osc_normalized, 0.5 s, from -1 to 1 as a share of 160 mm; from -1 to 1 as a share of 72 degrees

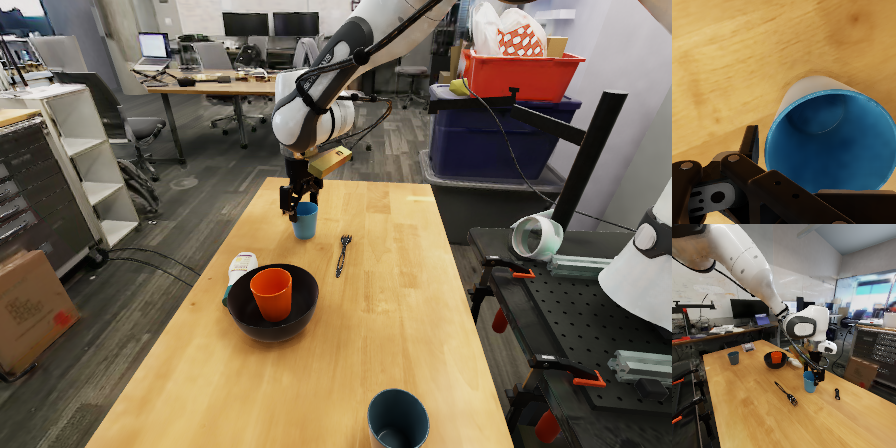R 639 -267 68, -1 0 -100, 39 92 0, 88. Camera 458 451 507, 11 -84 -54, -99 -13 0

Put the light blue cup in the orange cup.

[-0.003, -0.001, -0.003, 0.000, 0.000, 0.000, -1.00]
